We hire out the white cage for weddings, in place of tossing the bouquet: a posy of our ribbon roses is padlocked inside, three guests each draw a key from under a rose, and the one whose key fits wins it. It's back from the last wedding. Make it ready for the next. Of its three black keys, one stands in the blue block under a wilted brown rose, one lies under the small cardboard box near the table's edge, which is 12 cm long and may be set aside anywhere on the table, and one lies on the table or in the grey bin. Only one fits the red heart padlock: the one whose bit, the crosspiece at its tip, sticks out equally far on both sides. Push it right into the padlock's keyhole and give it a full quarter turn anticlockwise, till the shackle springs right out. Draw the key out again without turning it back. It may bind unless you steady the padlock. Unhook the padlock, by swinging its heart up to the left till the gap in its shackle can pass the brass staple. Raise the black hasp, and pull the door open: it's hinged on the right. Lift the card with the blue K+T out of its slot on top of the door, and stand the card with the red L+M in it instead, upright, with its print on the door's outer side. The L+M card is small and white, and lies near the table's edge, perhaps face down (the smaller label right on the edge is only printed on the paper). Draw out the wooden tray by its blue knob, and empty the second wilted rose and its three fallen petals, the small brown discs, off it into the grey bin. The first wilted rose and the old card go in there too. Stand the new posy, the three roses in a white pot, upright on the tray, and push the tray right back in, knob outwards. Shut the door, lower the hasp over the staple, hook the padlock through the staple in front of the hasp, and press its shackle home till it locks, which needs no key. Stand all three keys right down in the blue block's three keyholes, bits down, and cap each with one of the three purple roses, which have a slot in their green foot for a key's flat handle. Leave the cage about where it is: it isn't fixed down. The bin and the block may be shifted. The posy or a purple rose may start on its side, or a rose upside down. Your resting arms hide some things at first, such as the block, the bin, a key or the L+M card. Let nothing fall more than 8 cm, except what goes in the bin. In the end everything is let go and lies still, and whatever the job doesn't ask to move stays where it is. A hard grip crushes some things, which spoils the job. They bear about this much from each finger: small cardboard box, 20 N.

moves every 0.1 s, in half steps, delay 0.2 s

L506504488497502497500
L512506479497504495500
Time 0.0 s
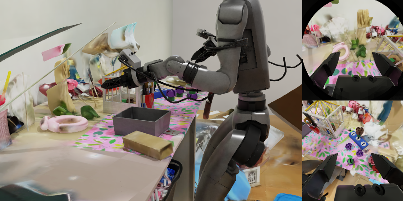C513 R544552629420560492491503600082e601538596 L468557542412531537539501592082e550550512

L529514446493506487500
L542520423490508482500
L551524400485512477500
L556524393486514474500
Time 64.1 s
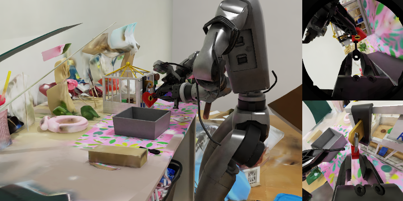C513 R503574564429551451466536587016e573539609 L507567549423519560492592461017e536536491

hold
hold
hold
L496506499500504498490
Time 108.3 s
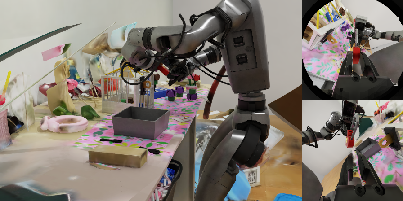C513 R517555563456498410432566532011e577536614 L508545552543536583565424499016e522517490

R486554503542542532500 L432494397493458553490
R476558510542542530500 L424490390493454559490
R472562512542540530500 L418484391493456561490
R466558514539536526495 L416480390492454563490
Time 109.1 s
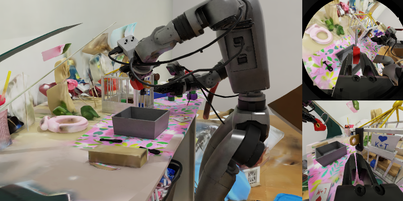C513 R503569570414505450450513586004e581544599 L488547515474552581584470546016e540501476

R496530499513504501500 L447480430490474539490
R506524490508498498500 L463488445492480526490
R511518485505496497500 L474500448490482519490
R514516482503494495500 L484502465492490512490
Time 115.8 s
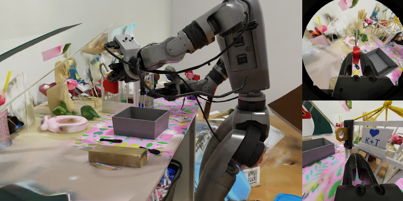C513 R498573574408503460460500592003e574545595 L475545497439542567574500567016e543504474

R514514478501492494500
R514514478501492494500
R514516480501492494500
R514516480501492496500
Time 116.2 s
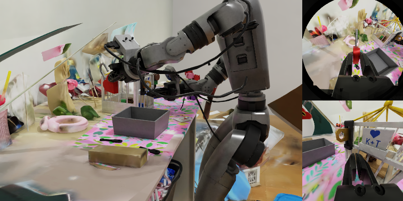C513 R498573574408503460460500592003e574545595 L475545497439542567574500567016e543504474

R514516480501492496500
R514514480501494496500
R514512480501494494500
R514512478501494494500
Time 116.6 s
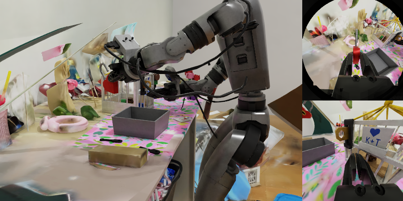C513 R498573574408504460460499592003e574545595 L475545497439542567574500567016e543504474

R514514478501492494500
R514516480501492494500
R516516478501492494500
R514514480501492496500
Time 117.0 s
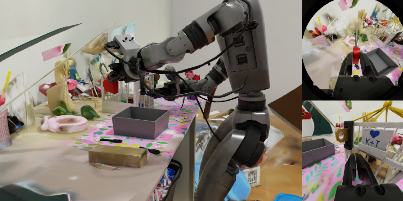C513 R498573574408503460460500592003e574545595 L475545497439542567574500567016e543504474

R514514480501492496500
R514514480501492494500
R514514478501492494500
R514514478501492494500
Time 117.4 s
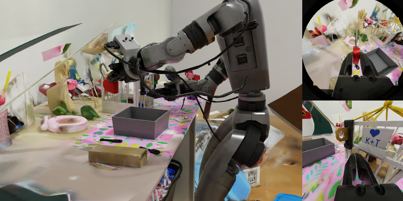C513 R498573574408503460460500592003e574545595 L475545497439542567574500567016e543504474

R514516480501494494500
R514516480501494494500
R514516480501492494500
R514516480501492494500
R516516480501492494500
R514516480501494494500
R514514480501494494500
R514516480501492494500
R514514478501492494500
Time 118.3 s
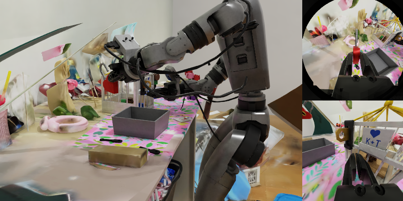C513 R498573574408503460460500592003e574545595 L475545497439542567574500567016e543504474

R514516480501492494500
R514514480501492496500
R514516480501492496500
R514514480501494496500
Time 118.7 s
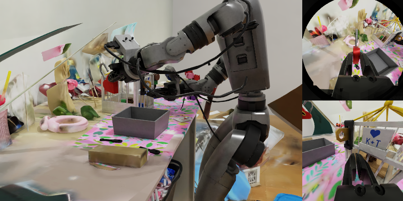C513 R498573574408503460460500592003e574545595 L475545497439542567574500567016e543504474

R514514480501494494500
R514512478501492494500
R514514478501492494500
R514516478501492494500
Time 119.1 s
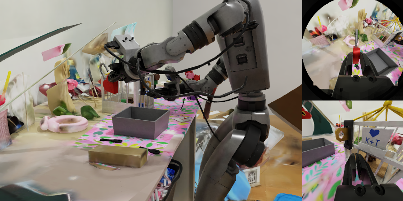C513 R498573574408503460460500592003e574545595 L475545497439542567574500567016e543504474

R514516480501492494500
R514516480501492494500
R514514480501492496500
R514514480501494496500
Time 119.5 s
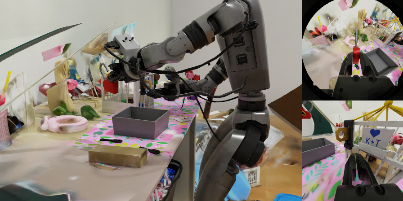C513 R498573574408504460460500592003e574545595 L475545497439542567574500567016e543504474

R514514480501494496500
R514512478501492494500
R514514478501492494500
R514514478501492494500
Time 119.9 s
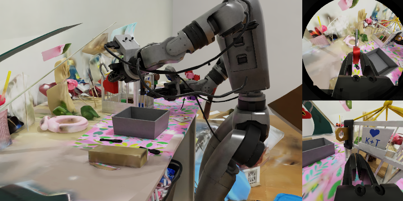C513 R498573574408503460460499592003e574545595 L475545497439542567574500567016e543504474

R514516480501494494500
R514516480501492494500
R514516480501492494500
R514516480501492494500
R514514480501494494500
R514514480501494494500
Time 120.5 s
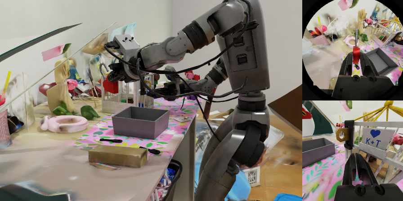C513 R498573574408503460460500592003e574545595 L475545497439542567574500567016e543504474

R511512483501494496500
R509510486501494496500
R510510488501494496500
R510508488
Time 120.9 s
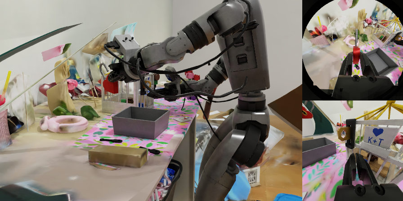C513 R498574573409504459459500591003e575545595 L475545497439542567574500567016e543504474

R510510488
R510510488
R510510488
R510510488
R510510488
R510510488
R508510490
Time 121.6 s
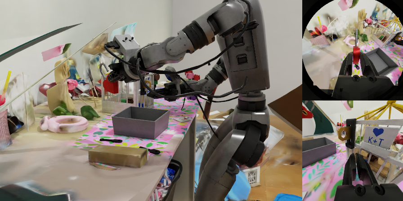C513 R498574573409504459459500591003e575545595 L475545497439542567574500567016e543504474

R507506494
R503504497
R503502497
hold
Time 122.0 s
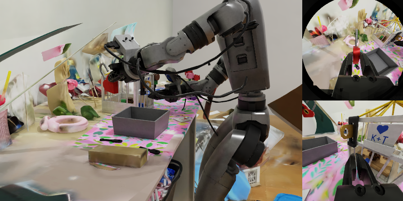C513 R499575572410506458458501591003e575545595 L475545497439542567574500567016e543504474

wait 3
R494502493
R487502489
R478504486500500500496
R476504483
R478502484
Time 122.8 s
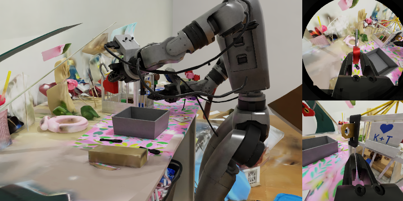C513 R498575571410506457457500590002e573545595 L475545497439542567574500567016e543504474

R481502488
R488500494
R493500497
R498494500
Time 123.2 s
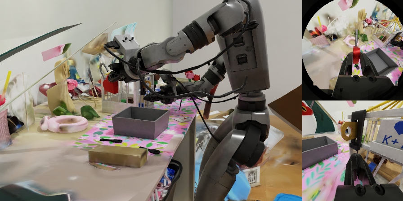C513 R495576568410506457457501590000e570545593 L475545497439542567574500567016e543504474

R498490498
R497484497
R498484498
R500484498
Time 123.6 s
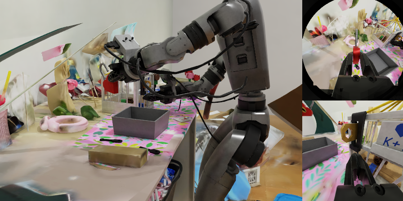C513 R494575568410506457457501590000e570545593 L475545497439542567574500567016e543504474

R498484498
R497486497
R495488497
R495488497
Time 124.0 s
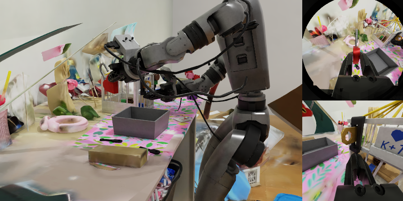C513 R495574568410508457457501590000e572545594 L475545497439542567574500567016e543504474

R495488497
R501488496
R505486493
R508484490
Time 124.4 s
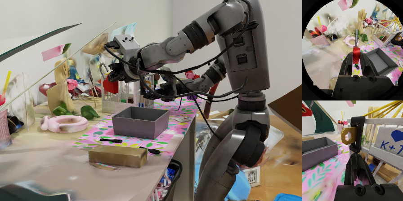C513 R495574568410508457457501590000e572545594 L475545497439542567574500567016e543504474

R510484490
R511482487
R513480487
R515476486
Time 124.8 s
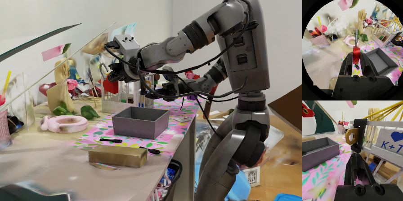C513 R497573567410508458458501591000e575545595 L475545497439542567574500567016e543504474

R518480490
R520486487
R518492488
R516500488
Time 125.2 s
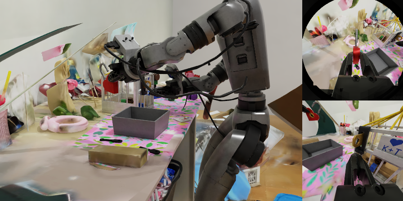C513 R500570566410506457457501590000e579545595 L475545497439542567574500567016e543504474

R514504491
R509502494
R505502497
R503500495
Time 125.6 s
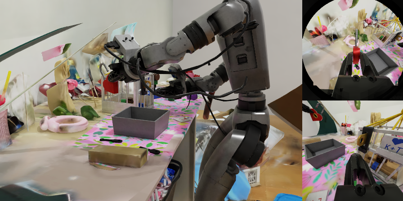C513 R503570564410506457457500590000e581545595 L475545497439542567574500567016e543504474

hold
hold
hold
hold
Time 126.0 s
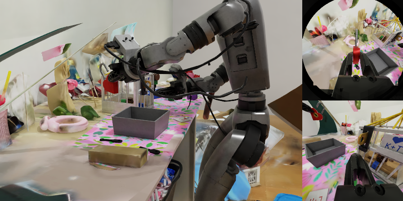C513 R503571564410506457457500590000e581545595 L475545497439542567574500567016e543504474

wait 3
R496508501
R495516503
R485524507
R478524513
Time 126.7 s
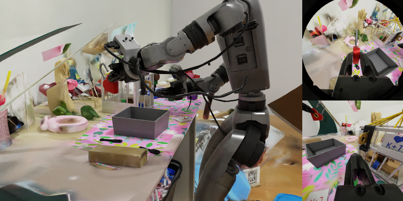C513 R503571564410506457457500590000e581545594 L475545497439542567574500567016e543504474

R471522517
R470520521
R472512521
R472506523
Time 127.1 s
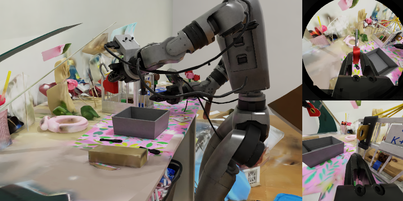C513 R500575564411506456456499590000e575546593 L475545497439542567574500567016e543504474

R476498520
R479496515
R486496511
R490498510
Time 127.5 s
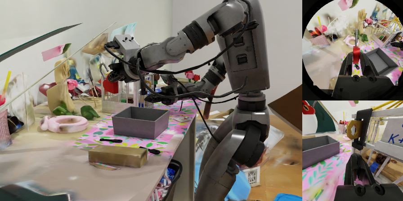C513 R496576567410506456456500590000e570545592 L475545497439542567574500567016e543504474

R494494508
R494488508
R495482505
R495482507
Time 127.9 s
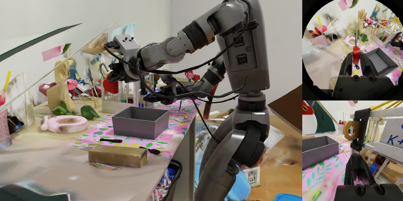C513 R495575567410506456456500590000e569545593 L475545497439542567574500567016e543504474

R495482503
R495482503
R495482503
R492484502
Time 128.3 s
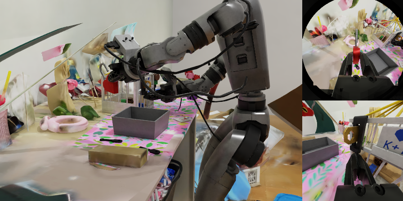C513 R495574567410508456456501590000e572545594 L475545497439542567574500567016e543504474

R493484504
R492484502
R496484501
R500482498497500507500
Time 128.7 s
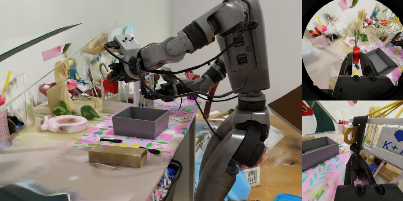C513 R495574568410509456456501590000e573545595 L475545497439542567574500567016e543504474

R505480497499500506500
R507480496
R510478492
R510476492
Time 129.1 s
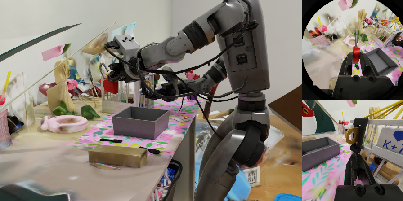C513 R496574567410508457457501590000e574545595 L475545497439542567574500567016e543504474

R514472491
R514470489
R512478489
R512486489499498506500
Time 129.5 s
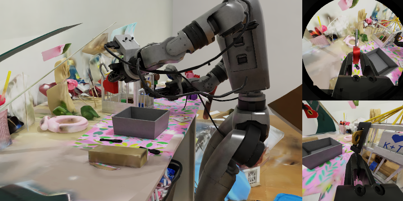C513 R500572566410509457457501590000e578545596 L475545497439542567574500567016e543504474

R512492491499498506500
R512498491
R507502496
R503504497
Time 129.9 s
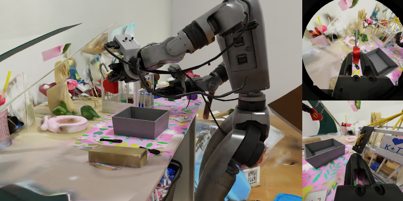C513 R503570564410506456456500590000e581545596 L475545497439542567574500567016e543504474

hold
hold
hold
hold
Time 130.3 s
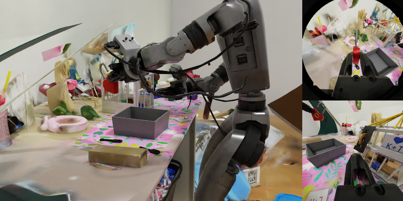C513 R503571564410506456456500590000e581545595 L475545497439542567574500567016e543504474

R493504504
R485508507
R476514512
R473516516
R472518521
R472518523
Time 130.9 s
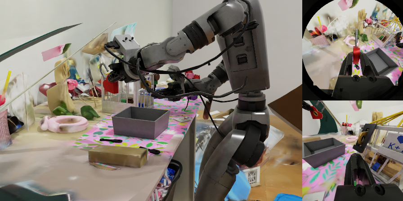C513 R501572564411506455455499589000e578545595 L475545497439542567574500567016e543504474

R478504519
R485490516
R499476506
R510472500
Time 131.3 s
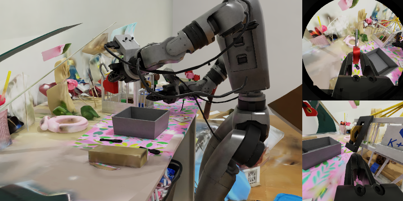C513 R497574566411506456455499590000e572545594 L475545497439542567574500567016e543504474

R521468493
R524462486
R525454484
R523448485
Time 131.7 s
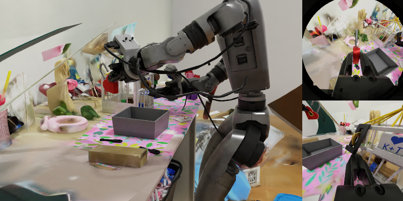C513 R500571566410507457457501590000e578545596 L475545497439542567574500567016e543504474

R518434488
R514424491
R502416498
R492416502
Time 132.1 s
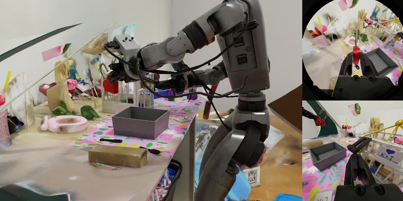C513 R504562564410506457457500590000e585543598 L475545497439542567574500567016e543504474

R476428512
R463438519
R466460520
R475476518
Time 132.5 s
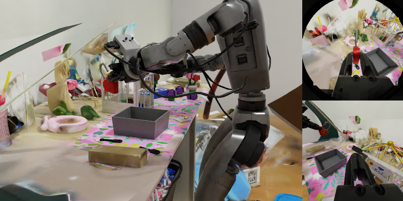C513 R503549564410506456456499590000e586542602 L475545497439542567574500567016e543504474

R487490513
R494492508
R497494505
R497494505
